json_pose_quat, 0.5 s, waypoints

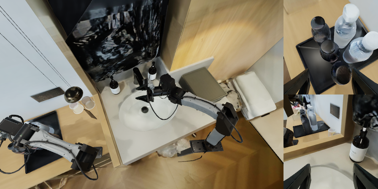R 280 44 176, 6 97 -22, 100 -6 -1, 60. L 63 630 154, 5 63 -78, 100 -9 -2, 59. Camera -102 46 889, 46 -3 -89, -6 -100 0
{"right": {"position": [0.280, 0.044, 0.176], "rotation": [0.429, -0.571, -0.534, -0.452], "gripper": 0.060}, "left": {"position": [0.063, 0.630, 0.154], "rotation": [0.230, -0.699, -0.633, -0.242], "gripper": 0.059}}

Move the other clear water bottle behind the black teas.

{"right": {"rotation": [0.431, -0.574, -0.534, -0.446]}, "left": {"position": [0.013, 0.601, 0.170], "rotation": [0.234, -0.653, -0.685, -0.225], "gripper": 0.060}}
